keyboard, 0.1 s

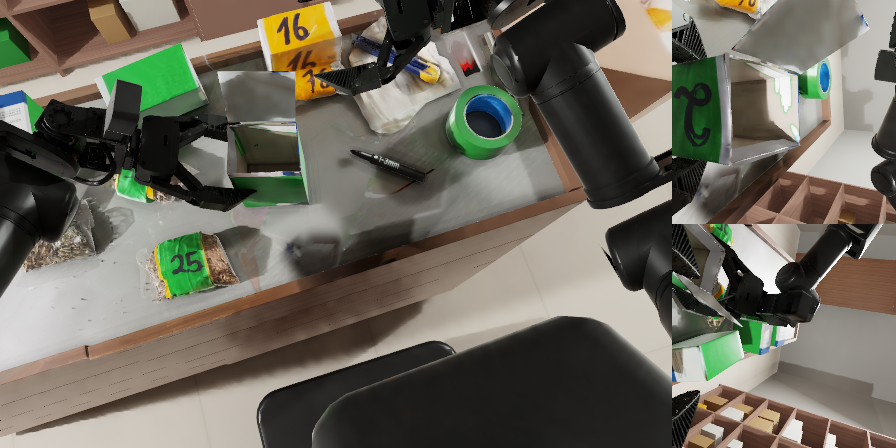R -53 537 383, -96 20 -17, -21 -20 96, 95. L -112 683 277, 90 44 1, 2 -3 -100, 72. Camera 745, 0 96 27, 100 0 0

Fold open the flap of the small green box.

L> w1 z23
